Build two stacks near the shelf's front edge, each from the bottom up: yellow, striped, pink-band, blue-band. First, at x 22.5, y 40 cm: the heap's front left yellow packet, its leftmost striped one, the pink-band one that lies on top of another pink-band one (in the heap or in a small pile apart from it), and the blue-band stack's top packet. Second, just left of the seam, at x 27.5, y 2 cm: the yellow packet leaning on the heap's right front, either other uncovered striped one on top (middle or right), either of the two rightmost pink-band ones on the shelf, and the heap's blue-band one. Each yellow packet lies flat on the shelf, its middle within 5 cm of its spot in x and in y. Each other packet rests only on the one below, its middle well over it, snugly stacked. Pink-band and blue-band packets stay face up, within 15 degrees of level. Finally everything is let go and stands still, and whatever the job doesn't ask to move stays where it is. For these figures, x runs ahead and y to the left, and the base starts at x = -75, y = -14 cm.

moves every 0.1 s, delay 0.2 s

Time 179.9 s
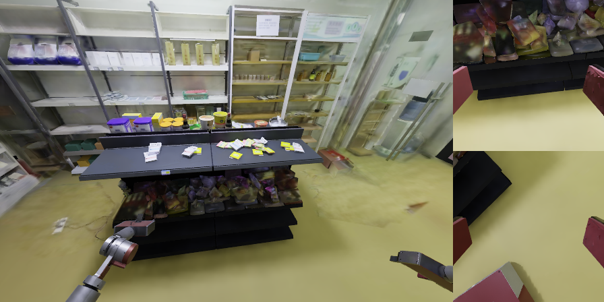C533 R696680311518589542579512440084e648638211 L390704382497566575600501503084e387660243 E500534

R526424457496503497500e535451475
R514430466495500497500e531453481
R505438475495498497500e527457488
R500447483496498497500e521463493
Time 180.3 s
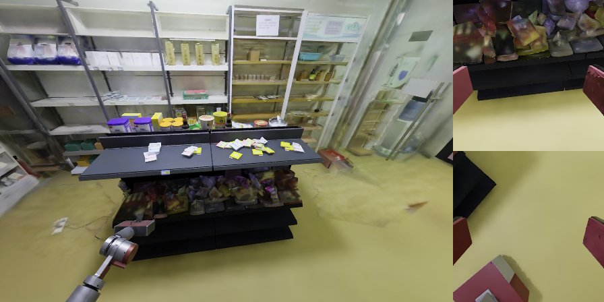C533 R708647291523591536576506435084e664618199 L390704382498566575600501503084e387660243 E500534

R497459488497497497500e516470496
R496471493497497497500e511478498
R497485496e507487500
R498496499e502496500
